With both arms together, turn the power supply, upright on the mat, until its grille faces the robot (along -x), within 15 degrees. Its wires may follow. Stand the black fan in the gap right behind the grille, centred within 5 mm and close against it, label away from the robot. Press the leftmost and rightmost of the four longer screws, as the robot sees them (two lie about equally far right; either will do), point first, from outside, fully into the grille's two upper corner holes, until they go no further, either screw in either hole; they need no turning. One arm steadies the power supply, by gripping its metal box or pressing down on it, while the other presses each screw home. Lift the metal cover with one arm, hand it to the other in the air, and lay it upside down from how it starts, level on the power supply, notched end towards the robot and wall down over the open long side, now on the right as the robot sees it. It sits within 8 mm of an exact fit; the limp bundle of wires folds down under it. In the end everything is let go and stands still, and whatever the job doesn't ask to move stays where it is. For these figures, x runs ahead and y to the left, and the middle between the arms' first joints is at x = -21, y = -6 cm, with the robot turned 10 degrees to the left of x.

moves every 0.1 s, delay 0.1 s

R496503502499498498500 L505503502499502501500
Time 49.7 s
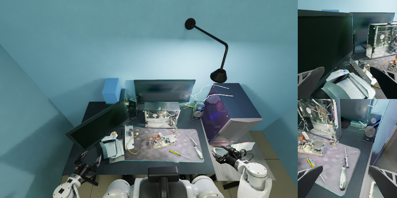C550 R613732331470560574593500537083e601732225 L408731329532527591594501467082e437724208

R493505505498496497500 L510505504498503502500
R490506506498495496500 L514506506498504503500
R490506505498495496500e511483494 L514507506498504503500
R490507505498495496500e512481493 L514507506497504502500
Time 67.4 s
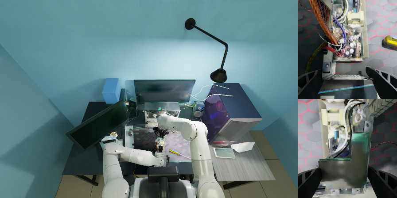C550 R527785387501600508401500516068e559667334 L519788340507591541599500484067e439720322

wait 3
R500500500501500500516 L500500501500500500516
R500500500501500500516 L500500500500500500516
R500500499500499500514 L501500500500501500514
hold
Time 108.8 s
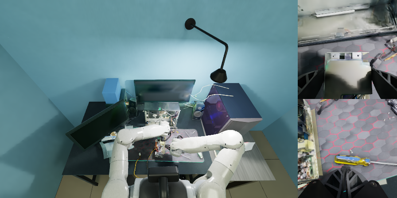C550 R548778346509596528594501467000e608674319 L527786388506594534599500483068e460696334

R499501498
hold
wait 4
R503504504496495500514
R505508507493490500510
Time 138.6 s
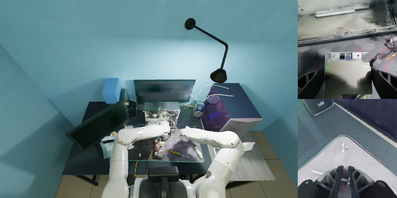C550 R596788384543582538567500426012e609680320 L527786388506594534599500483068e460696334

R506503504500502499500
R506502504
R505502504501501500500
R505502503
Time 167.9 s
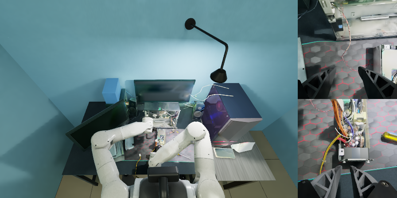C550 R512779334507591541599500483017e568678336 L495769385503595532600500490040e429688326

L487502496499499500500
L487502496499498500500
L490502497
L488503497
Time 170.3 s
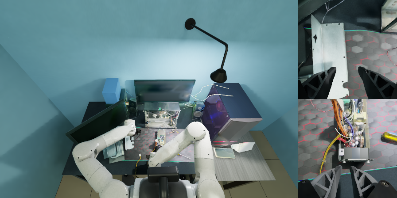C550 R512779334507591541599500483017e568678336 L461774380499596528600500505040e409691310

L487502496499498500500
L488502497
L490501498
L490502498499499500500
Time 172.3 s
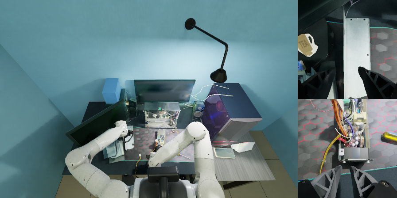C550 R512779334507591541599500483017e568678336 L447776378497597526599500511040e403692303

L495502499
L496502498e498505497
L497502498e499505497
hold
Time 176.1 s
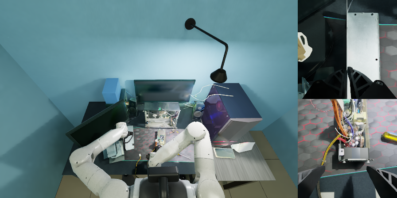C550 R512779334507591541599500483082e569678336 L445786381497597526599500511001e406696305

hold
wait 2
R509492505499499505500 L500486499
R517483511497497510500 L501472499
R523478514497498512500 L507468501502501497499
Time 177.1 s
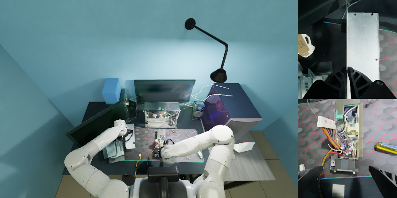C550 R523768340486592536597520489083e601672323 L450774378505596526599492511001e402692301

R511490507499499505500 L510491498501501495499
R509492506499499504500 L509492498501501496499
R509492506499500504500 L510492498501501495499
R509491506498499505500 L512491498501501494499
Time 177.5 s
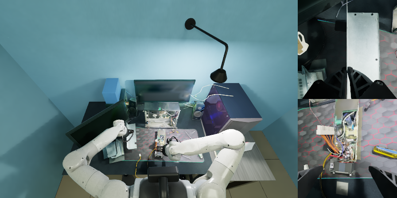C550 R526765342480592534596525490083e609671317 L453772377511596526599486510001e401692300

R510490506498499505500 L512491497501501494499
R510490507499500505500 L512492497501502494499e497505494
R509492506499500505500 L510493498501502495499e498505494
R509492506499499505500 L511494497501501495499
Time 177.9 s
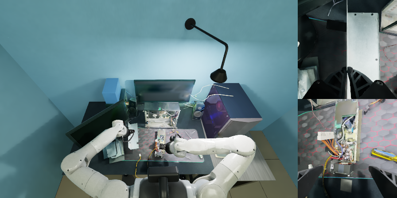C550 R530762344473591531595531491083e617672309 L457770376519595526597478509001e400693298

R510491507499499505500 L512492496501501495499
R510490509499500505500 L512492496501501494499
R510490508499500505500 L512492497501501494499
R509492507499500504500e514511482 L510494498501501495499
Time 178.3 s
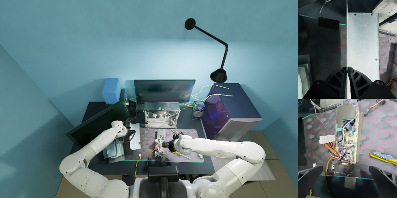C550 R533758346466589529592538493083e624674300 L461767374526593527595471508001e399693296

R508492508499500506500e514513480 L512493497501501494499
R507491509499500509500 L512492496501501494499
R508490510500500510500 L514491496501501493499
R509490511500500509500 L514491496501501493499
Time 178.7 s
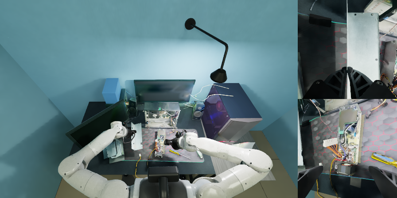C550 R536754348455585527588548494083e628678292 L466765373534590527593463506001e398693294

R507492510500501508500 L513492496501501493499
R505494509500501508500 L514491496501501493499
R504495507500500508500 L514491496501501493499
R505496507499500507500 L514491496501501493499
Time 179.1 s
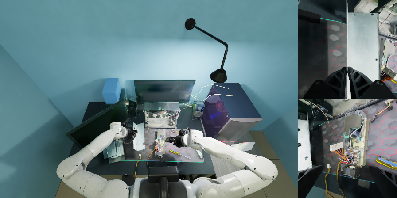C550 R537751351446579528581558494083e631681286 L471762371543586527589454505001e398693292

R504498505499501506500 L514492496501501493499
R503498505500501505500 L514492496501501492499
R502499504500501504500 L514492496501501491499
R502499504500501504500 L513493496501501492499
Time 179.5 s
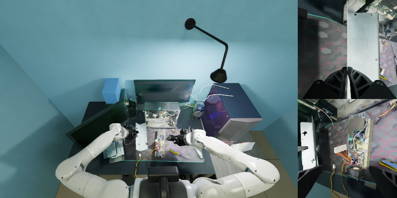C550 R538750353440575528577564494083e632682284 L476760369553581527583444504001e397694290

R502499504500500505500 L514493496501501492499
R502499504500500506500 L514493497501501491499
R502499505500501506500 L514493497501501491499
R502500503499501504500 L510494498501501494499
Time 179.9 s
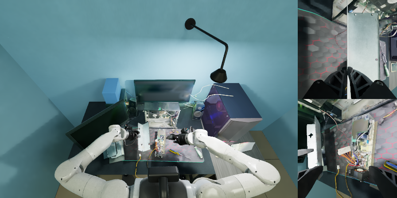C550 R538749355434570528571570495083e632683282 L482758367563573526576435502001e396695289

R502499504499501504500 L511494498501501493499e500507497
R501498505500500507500 L513493497501501491499e500508496
R502499505500500507500 L512495496500501492499
R502500506500501507500 L512495497501501492499
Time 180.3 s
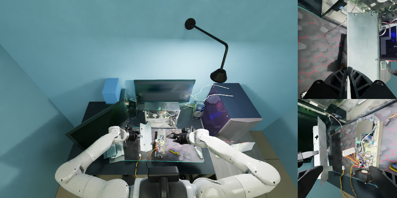C550 R538748356428564528565576495083e632684282 L486756366570566525568427501001e396697288

R500498507500501509500 L514494498501501490499
R502500504500501506500 L509496499500501493499
R502500505500501506500 L508497500500501493499
R499498506500501510500 L512495498501501490499
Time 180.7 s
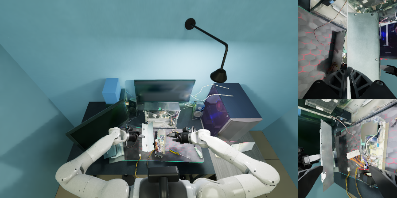C550 R537746358422555529557582496083e632685281 L491754365578558525559419500001e396698288

R501501505500501507500 L509497498500501493499
R501502505500501506500 L509498499500500493499
R499498506500501510500 L513496499500501490499
R500501505500501507500 L510498498500501492499
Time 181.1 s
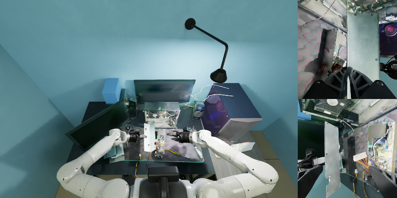C550 R537744361415544530545589497083e632685283 L496753364585547524548413500001e397699288

R501502505500501506500e497494509 L509498498500501492499
R499498507500500509500e496493513 L512497498500501490499
R501500507500501506500 L509499499500501492499
R501501506500501506500 L508499499500500493499
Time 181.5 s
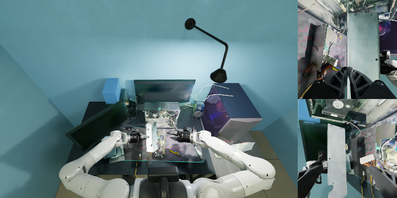C550 R536744363412535531536593497083e631684286 L500753363590537522538407499001e398702289

R499499505501501508500 L510497499500500491499
R501501506500501507500 L511498498500501492499
R500501505500501507500e494494513 L509499499500501493499
R500501505500501507500e494493515 L508498500500501492499
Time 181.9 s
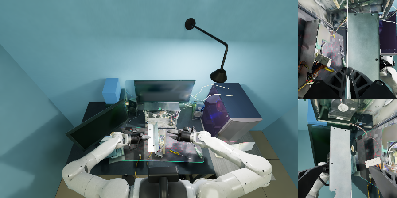C550 R535742365408523532524597498083e630684290 L504752362594526521527404499001e399705290

R501501504500500505500 L508498499500500493499
R501500505500500504500 L507499499500500494499e503511500
R500501504500501505500 L507498499500501494499e504511501
R500500503500501505500 L506497500500501494499
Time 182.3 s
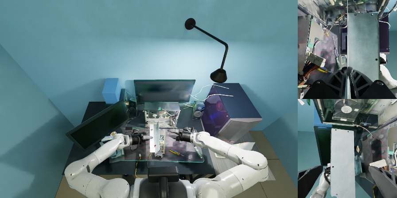C550 R535742366407516532517599499083e628682295 L507752361596518520518402500001e400708291

R501501503500500504500e493494512 L505497501500500495499
R500500504501500503500e492492513 L505497500500500496499
R501501504501501502500 L504497500500500496499
R501500503500501503500 L504497501500500496499
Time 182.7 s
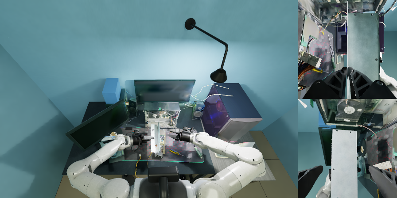C550 R535741367406511532511599499083e626681298 L509751361597512520512401500001e401710292

R501501502 L503498501
R500500502500500502500e494495509 L503498500501500498499
R500499502500500503500e493494511 L503497500501501497499
R501502502 L503498500500501497499
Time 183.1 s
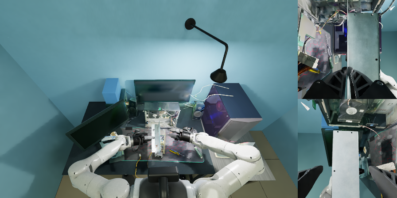C550 R535741367406507532507600499083e625681301 L510751361598508519508400500001e402711293

R502501503501501501500 L502498501500500497499
R501500503501501502500 L503498500
Re494496508 L503498500500500498499
R500500502500500502500e493495509 L503498500500500497499
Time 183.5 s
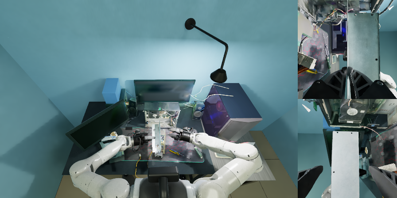C550 R535741368406504533505600500083e623680303 L511751361598506519506400500001e403713293

L503498500
R501501502500501502500 L502498500500500498499
R501501502 L503498500501501497499
R500500502500500502500e493497508 L503498500
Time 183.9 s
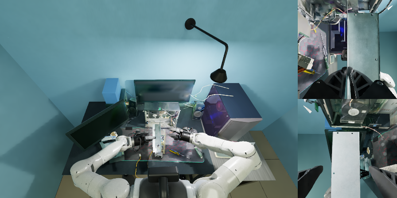C550 R535741369406502533502600500083e622679305 L512750361598502519502400500001e404714294

R500499502e492496510 L503499500500500498499
R501502501501500501500 L501498500
R502501502
L500498500
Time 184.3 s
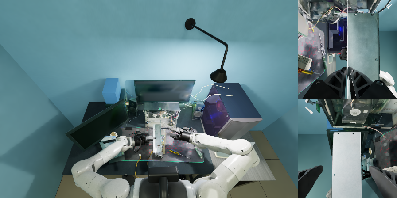C550 R535741369406500533500600500083e620679308 L513750361598501519501400500001e404714294

L500498500
L500498500
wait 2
R494500500
R489500500
R486500500
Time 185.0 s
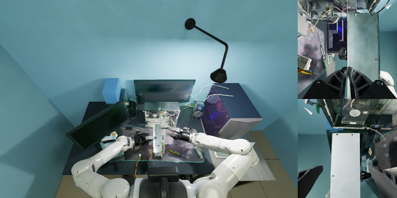C550 R533741370406500533500600501083e619679308 L513750361598500519500400500001e404714294

R487500500
R488500499
R490500499e493495508
R492500499e493495507
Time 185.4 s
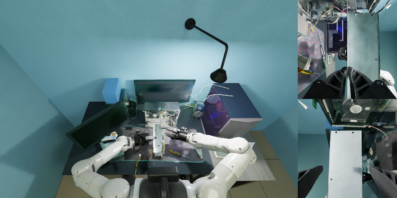C550 R528741370406499533500600501083e617679311 L513750361598500519500400500001e404714294

R493501499
R494501500
R493501499
R494500499
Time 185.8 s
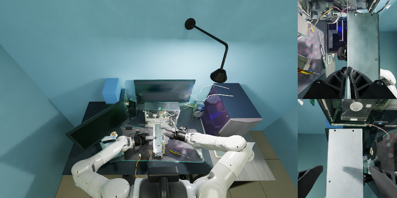C550 R526741370406500533500600501083e615678313 L513750361598500519500400500001e404714294

R494500499
R495500500
R495500499
R495500499
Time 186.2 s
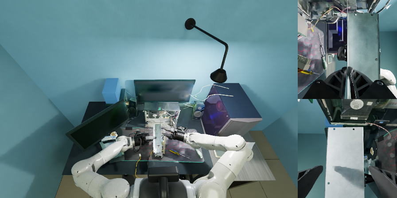C550 R524741370406500533500600501083e615678314 L513750361598500519500400500001e404714294

R496501499
R496501500
R497500500
R497500500
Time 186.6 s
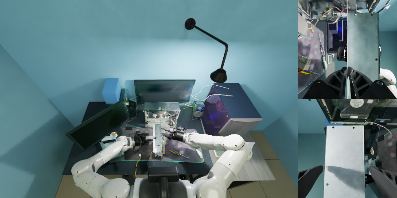C550 R522741370406499533500600501083e614678314 L513750361598500519500400500001e404714294

R497500500
R496500499
R497500499
R497500499
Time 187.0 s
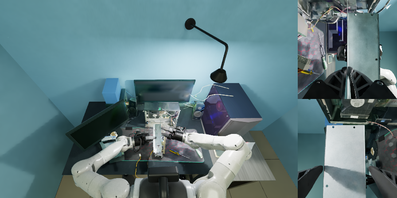C550 R521741370406499533500600501083e614678315 L513750361598500519500400500001e404714294

R497501500
R497501500
R497500500
R497500500499500499500
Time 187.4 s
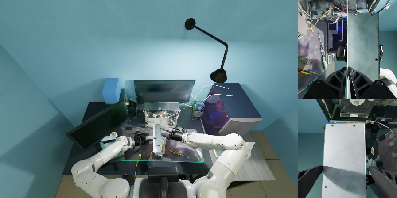C550 R520741370406499533500600501083e613678315 L513750361598500519500400500001e404714294

R498500500499500499460
R499499499500499500460
R500499499500499501460
R500500499500500501460
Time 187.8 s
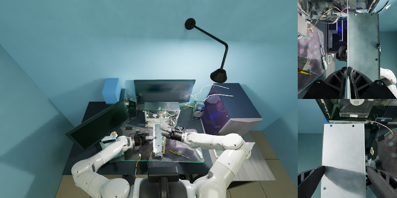C550 R520741371405500533500600501071e613678315 L513750361598500519500400500001e404714294

R499500499499500500460
hold
hold
hold
